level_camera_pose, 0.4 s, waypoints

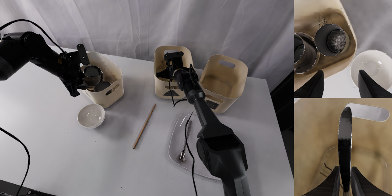R 113 544 554, -14 56 81, 98 -2 18, 14. L -233 427 376, 21 93 31, 37 22 -90, 42. Camera 641, 0 82 58, 100 0 0
R528636389486556581598498518014 L442607344521593531537522410042

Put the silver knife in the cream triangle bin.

R527630389485552584598498519000
